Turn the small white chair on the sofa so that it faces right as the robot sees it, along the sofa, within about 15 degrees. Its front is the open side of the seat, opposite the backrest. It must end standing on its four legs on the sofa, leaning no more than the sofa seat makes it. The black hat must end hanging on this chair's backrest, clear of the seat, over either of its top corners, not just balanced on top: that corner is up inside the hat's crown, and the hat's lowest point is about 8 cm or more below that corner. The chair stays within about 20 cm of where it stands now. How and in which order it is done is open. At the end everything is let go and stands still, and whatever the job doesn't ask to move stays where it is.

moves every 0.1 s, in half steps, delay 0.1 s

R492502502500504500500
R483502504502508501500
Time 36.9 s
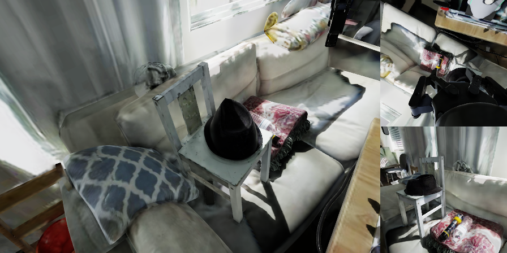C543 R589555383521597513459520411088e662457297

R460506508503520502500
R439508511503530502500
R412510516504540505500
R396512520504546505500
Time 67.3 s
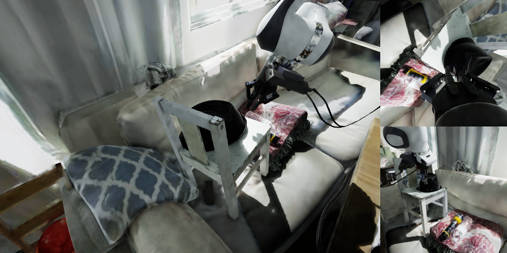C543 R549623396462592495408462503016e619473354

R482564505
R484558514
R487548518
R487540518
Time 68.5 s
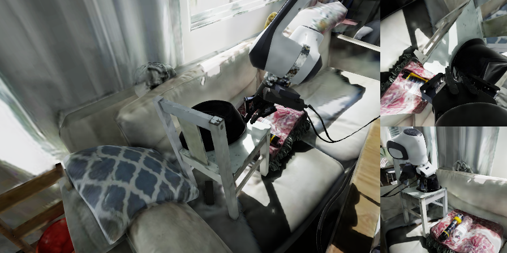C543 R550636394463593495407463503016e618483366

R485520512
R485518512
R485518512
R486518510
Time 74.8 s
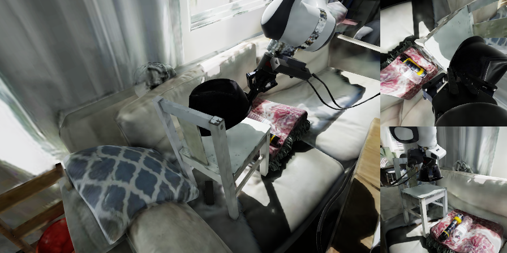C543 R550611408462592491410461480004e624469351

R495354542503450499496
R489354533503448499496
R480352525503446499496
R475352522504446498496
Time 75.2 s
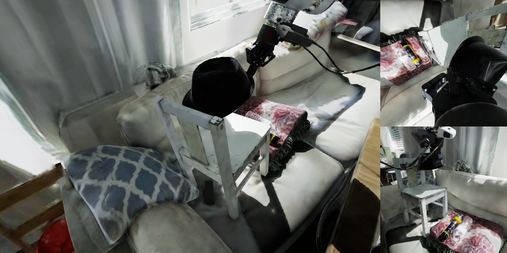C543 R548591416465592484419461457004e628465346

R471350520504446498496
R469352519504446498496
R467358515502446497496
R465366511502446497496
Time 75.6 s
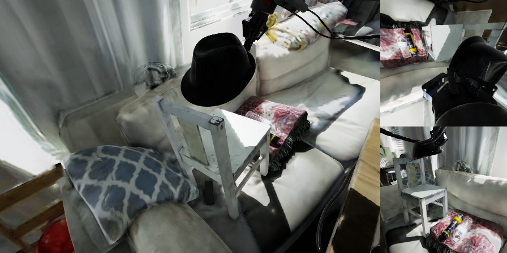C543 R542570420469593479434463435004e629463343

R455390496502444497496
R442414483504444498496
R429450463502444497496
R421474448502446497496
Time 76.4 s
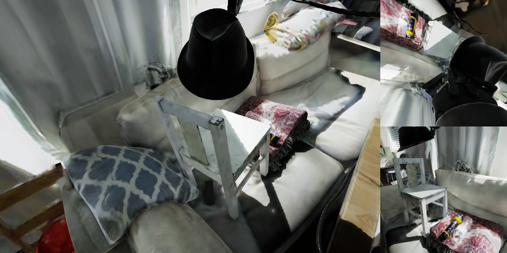C543 R525554411481594473472468409004e623467346

R444494451503462495496
R440494446503460495496
R450494455501466494496
R445494449503462495496
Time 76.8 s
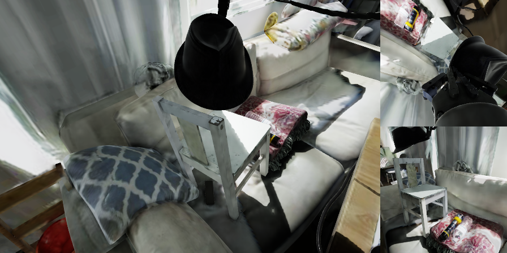C543 R517554404486595472490470405004e619469348

R441494447503458495496
R452496456502466497496
R444496451502464497496
R440496448503460495496
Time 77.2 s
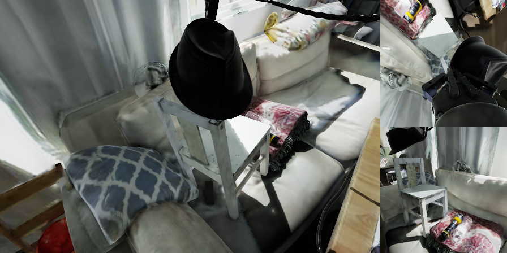C543 R509554397490595472507473404004e614472349

R449496457503464495496
R444496451503462495496
R439496447503460495496
R449496457503466495496
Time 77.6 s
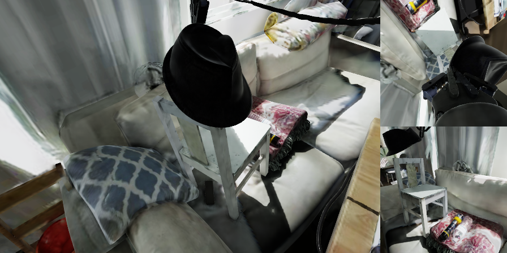C543 R501554390495596473525475407004e609476350

R441496451503462495496
R439496450505460496496
R447496457503466495496
R448504458503468495496
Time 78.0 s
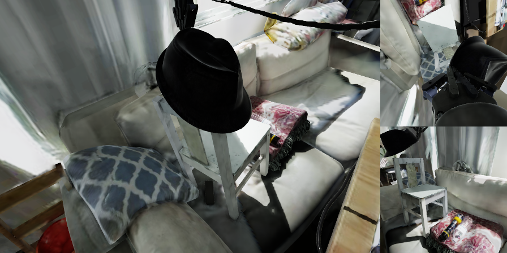C543 R492553383500597475542477412004e602481350

R454510464503472495496
R461512468503474495496
R471510475503480495496
R478510479503484495496
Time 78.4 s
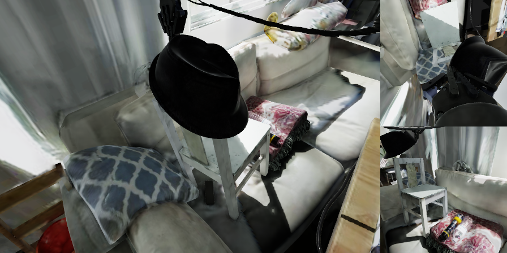C543 R486556379503597476552478418004e596486350

R483510482503488495496
R486510484503488495496
R489510484503490495496
R492508483501492494496
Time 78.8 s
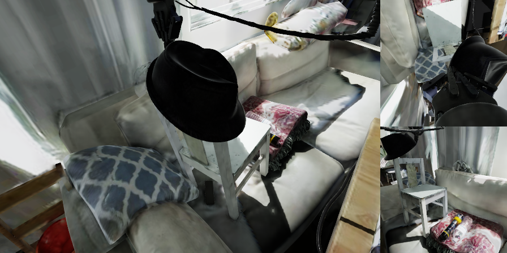C543 R484558378503597477556479420004e594489350

R495510485501494494496
R497510489501494494496
R499512490503496495496
R501508491503496495496
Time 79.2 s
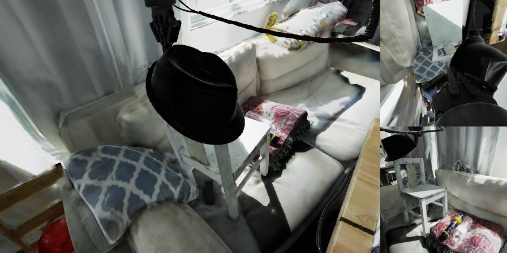C543 R483560377504597476558478421004e592490350

R499502490503496495496
R499498490503498495496
R499498490503498495496
R499496490503498495496
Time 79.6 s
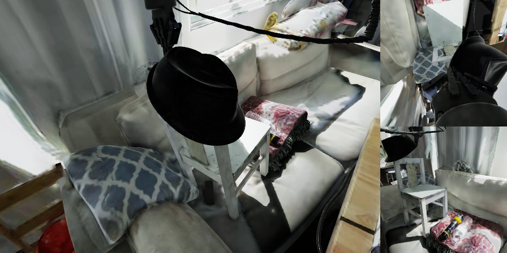C543 R483561377505597477558478422004e592491350

R500498488503498495496
R500498488
R501498494
hold
R502500504
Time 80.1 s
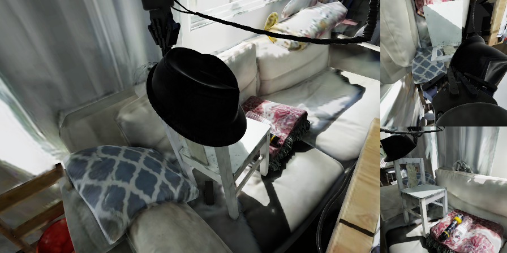C543 R483560375507597478559478423004e591491349

R502500504
hold
hold
hold
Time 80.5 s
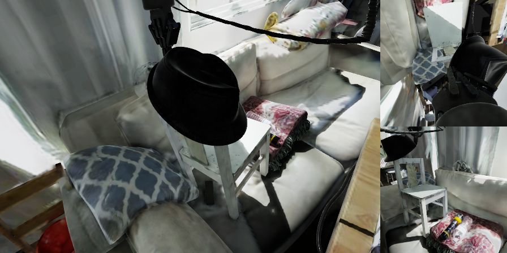C543 R483560376507597478558478422004e591491349

hold
hold
hold
hold
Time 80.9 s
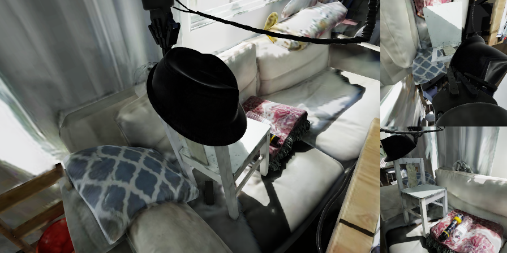C543 R483560376507597478558478422004e591491349

hold
R500510500
R500520500
R497546501502498501496
R494570501
R492588502504496500496
R492590502504496500496
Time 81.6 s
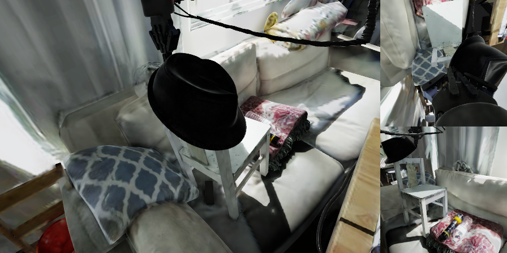C543 R483567376508597478558477422004e590493350

R493576503504494500496
R495562504505496503496
R497548505505496503496
R499540506505496503496
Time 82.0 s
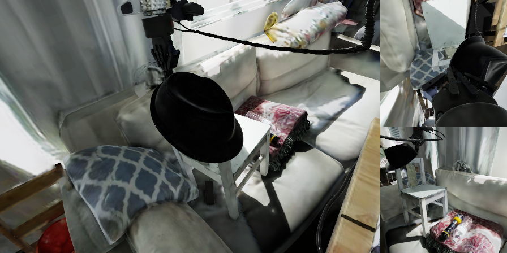C543 R482577376509597478558477422004e588496350

R500532504503496502496
R500528504502496504496
R499526506502496504496
R500526507504496505496
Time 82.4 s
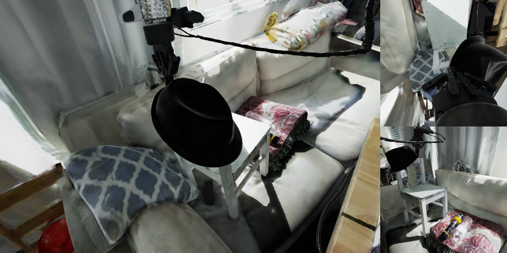C543 R481581376509597478558477422004e588497351

R501526506502494504496
R501524506502494504496
R501522506502494504496
R501518506502494504496
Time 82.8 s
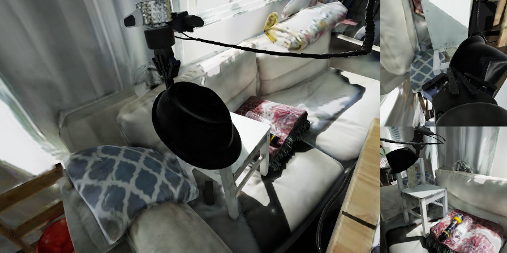C543 R481583376509597478558477421004e588497351

R501514506502494504496
R501510506502494504496
R501508506502494504496
R501508506504494505496
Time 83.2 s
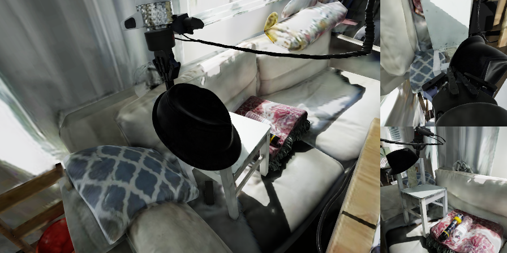C543 R482584376509597478558477421004e588498351

R501508506504494505496
R502506504502496504496
R506502501
R508496503
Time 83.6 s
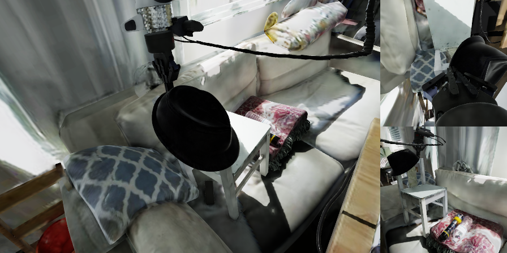C543 R481586376508598480559479422004e588497351

R508492503
R507492500
R506494499
R502496497
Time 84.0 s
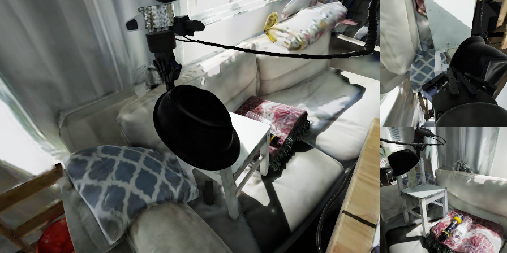C543 R482585377507598480560480422004e588496351

hold
R498502496
R497502498
R497502498
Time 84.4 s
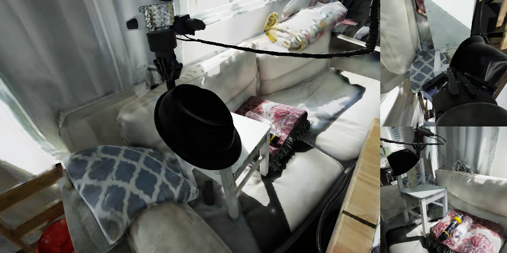C543 R482585377508598480560480423004e589496351

R496500500
R496500500
R496500500
R496500500
R496500500
R496500500
R496500500
R496500500
R494500501498500499514
R494500501498500499510
R494498501498500499513
R496498500
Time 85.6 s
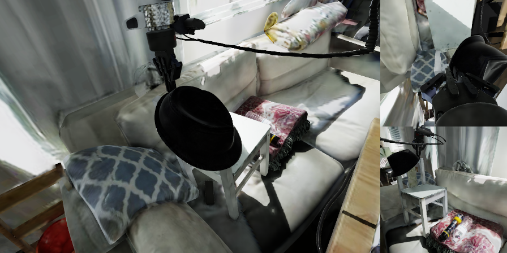C543 R481584377507598481560480422014e589496351

R499492497498500499508
R501486494
R509462489
R515440488
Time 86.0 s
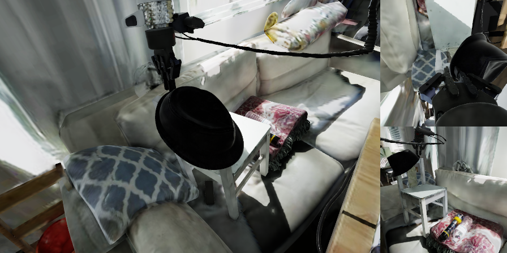C543 R481583377506598480560480422022e589495351

R523408486
R527382486
R528390489500500496538
R527406491500500496538
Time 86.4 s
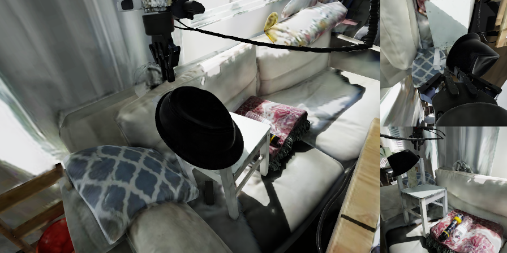C543 R482570376506598480560480423025e590492350

R523446493500500496535
R518476495500500496525
R515496495500500496516
R513500494500500496506
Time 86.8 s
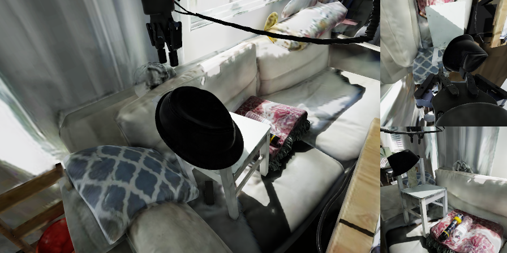C543 R483563376506598480561481423060e592490348

R512500496
R512500496
R512500496
R509500496
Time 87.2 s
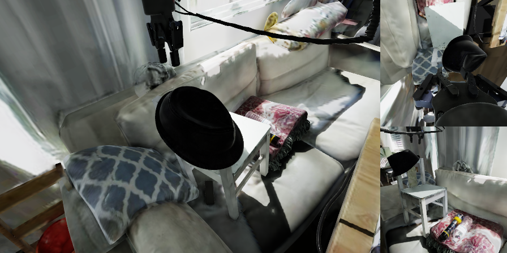C543 R483563375507598480561480423060e592489348

R507500497
R506500499
R506498499
R504498500
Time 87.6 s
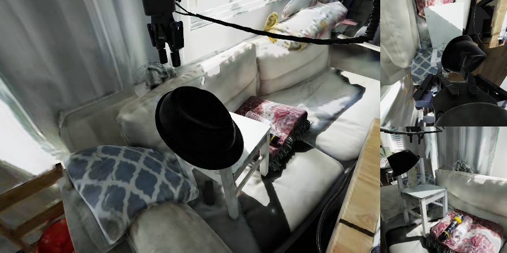C543 R484563375508598480560479423060e592489348

R503498502
R503498502
hold
R502502504
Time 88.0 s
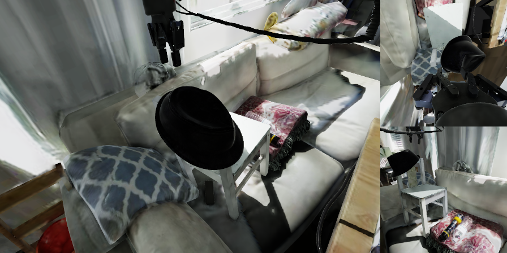C543 R484563374508598480560479423060e592489348

R500502504
R500502504
R498502503
R496502502
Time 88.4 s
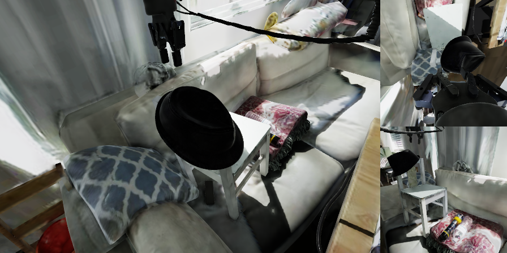C543 R485563375508598480560479423060e592489348

R496502502
R496500502
R496500502
R496500502
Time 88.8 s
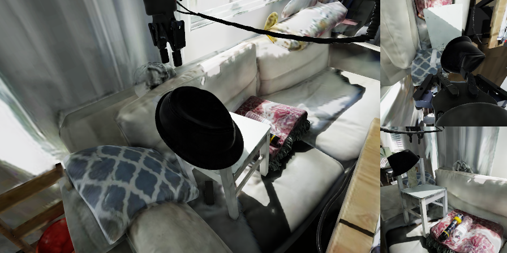C543 R485563375508598480560479423060e592489348

R496500500
R496500500
R496500500
hold
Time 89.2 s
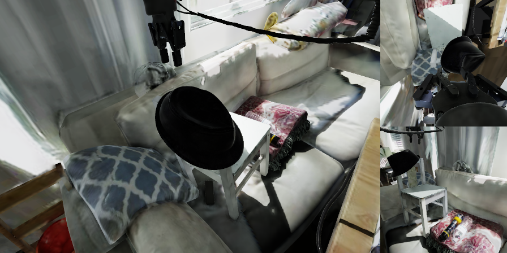C543 R485563375508598480560480423060e592489348

hold
hold
hold
hold
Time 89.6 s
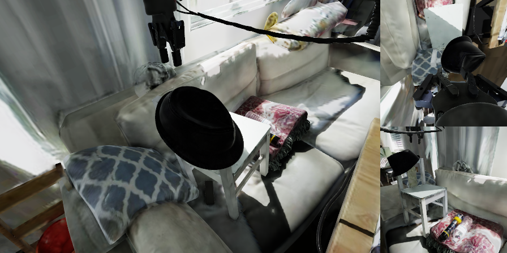C543 R485563375508598480560480423060e592489348

done
